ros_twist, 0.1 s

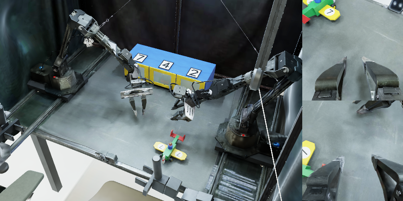R -42 -165 105, -12 72 -69, 95 27 12, 47. L -68 -12 64, -66 -45 -60, -56 83 0, 25. Camera -963 -468 1076, 67 30 -68, 41 -91 0

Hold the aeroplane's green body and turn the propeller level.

right_twist: {linear: {x: -0.059, y: -0.034, z: -0.002}, angular: {x: -0.17, y: -0.12, z: 0.67}}
right_gripper: {position: 0.046}
left_twist: {linear: {x: -0.011, y: -0.008, z: 0.001}, angular: {x: 0.06, y: -0.03, z: -0.20}}
left_gripper: {position: 0.026}
